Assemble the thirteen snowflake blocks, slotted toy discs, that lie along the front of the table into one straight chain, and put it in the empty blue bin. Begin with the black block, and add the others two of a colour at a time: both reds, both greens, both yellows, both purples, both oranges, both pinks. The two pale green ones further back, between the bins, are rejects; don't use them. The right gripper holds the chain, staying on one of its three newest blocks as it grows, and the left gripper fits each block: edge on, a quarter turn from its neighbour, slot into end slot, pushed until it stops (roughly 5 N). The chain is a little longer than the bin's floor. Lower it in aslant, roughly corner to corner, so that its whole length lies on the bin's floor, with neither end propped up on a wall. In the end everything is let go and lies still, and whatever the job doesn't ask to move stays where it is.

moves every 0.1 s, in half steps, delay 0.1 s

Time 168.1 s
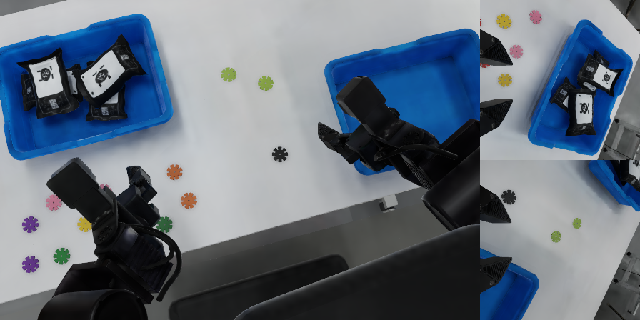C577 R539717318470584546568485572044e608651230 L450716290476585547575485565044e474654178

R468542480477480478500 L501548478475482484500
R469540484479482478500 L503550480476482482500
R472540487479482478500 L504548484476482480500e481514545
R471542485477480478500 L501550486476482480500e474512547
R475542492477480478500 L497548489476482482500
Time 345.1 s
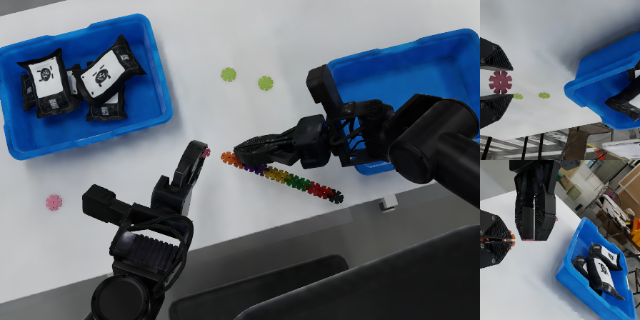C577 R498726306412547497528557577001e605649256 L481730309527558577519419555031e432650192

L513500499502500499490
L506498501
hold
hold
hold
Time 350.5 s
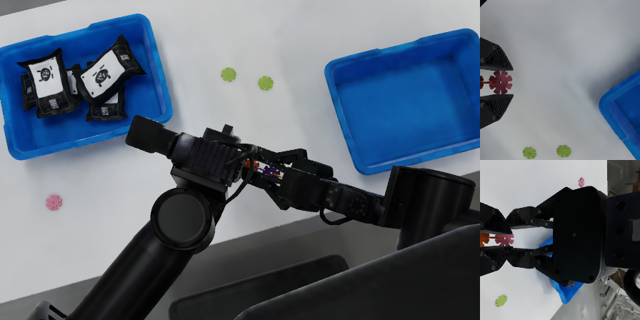C577 R500721301428555542532473591015e617645244 L493730306510597524534475591031e445655217

R503504497 L490498508
R503504497 L490498508
R503504497 L492498506
R502504499 L495500505
L497500503
hold
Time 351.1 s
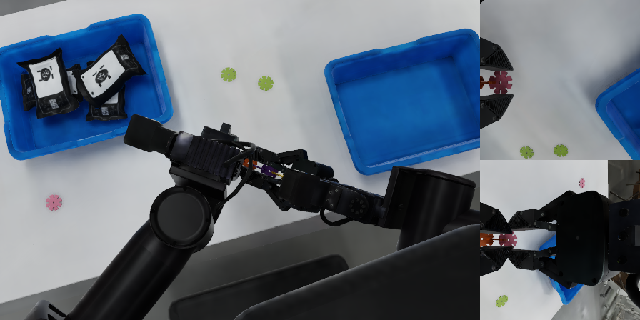C577 R500721301428555542532473591015e616646244 L492730307509597524533475591031e445655217

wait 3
R488506505500504500500
R475512508498506501500
R472514512
R482516514
R491512510
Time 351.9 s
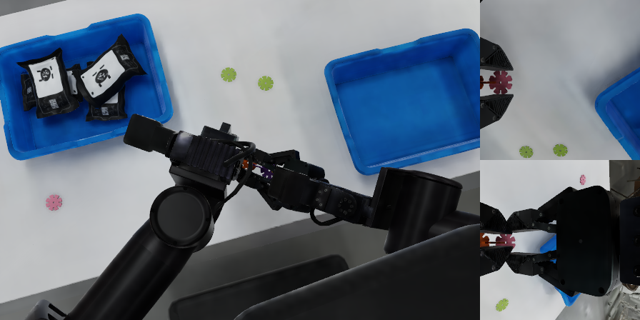C577 R497725303429555543535474590015e613648244 L492729307509597524533474591031e445655217

R494506507 Le490496508
R497502503502500500485 Le490496508
R496498501502500500485
R496496501500500502491
R496496499
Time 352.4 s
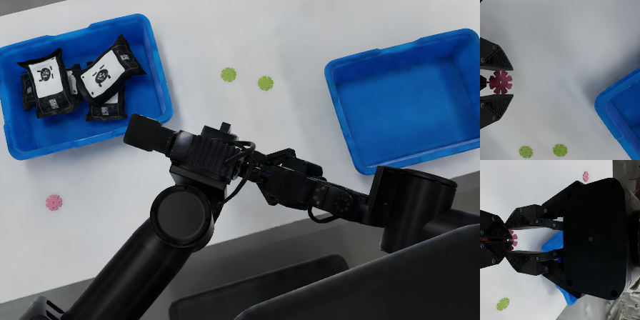C577 R497726304429555544535473590001e611648244 L492730307509597524533475591031e444654218

R496496501
R496496501
R496496501 L500498500500500500514
R496496499 L500500500500500500514
L500500500500500500511
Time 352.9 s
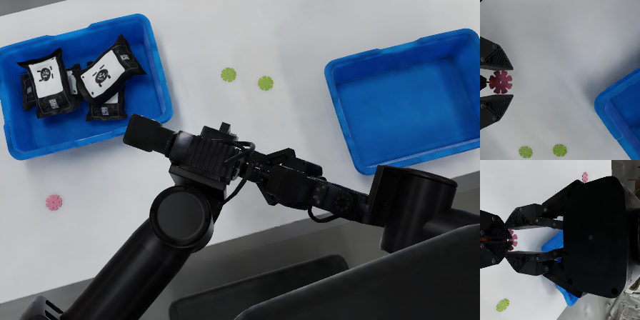C577 R496726303428555543534474590001e611649244 L492729307509597524533474591039e443654218

L499502498498500500505
hold
hold
hold
L478496497498498500500
L458490496498496501500
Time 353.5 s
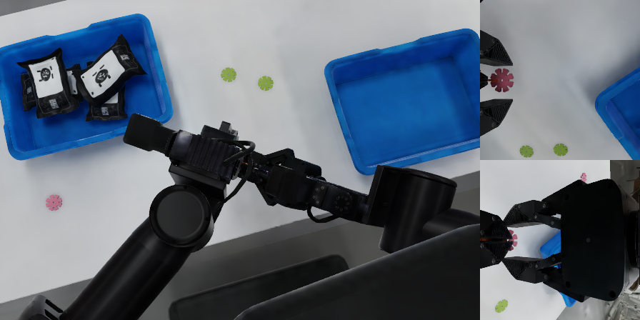C577 R496726303428555543534474590001e611649244 L491729307510597523533475591043e442654218

R501500502496500501499 L435490495496490501500
R501502502491500502499 L431494487494488501500
R503500505491500502499 L427496486493488502500
R505502505486500505499 L430500485493490502500
R505502505480500507499 L428504484494490501500
